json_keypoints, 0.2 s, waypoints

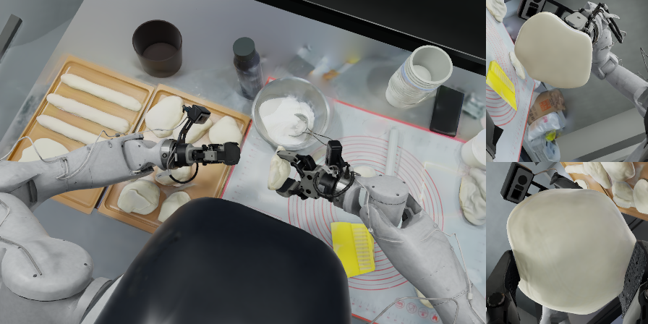R 366 -18 216, 9 90 -42, -61 -28 -74, 84. L 360 95 221, 31 -92 23, -35 12 93, 116. Camera 160 -5 1024, 23 9 -97, 36 -93 0
{"right": {"points": [355.3, -126.2, 266.0, 397.8, -2.9, 254.3, 334.4, -32.6, 176.9]}, "left": {"points": [322.9, 205.7, 192.9, 336.0, 102.8, 283.8, 383.7, 87.1, 157.2]}}

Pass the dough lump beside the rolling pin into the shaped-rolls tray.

{"right": {"points": [334.6, -100.4, 268.7, 377.6, 20.8, 260.5, 316.6, 1.3, 191.7]}, "left": {"points": [323.1, 198.4, 191.7, 336.2, 97.1, 284.8, 383.8, 79.0, 157.6]}}
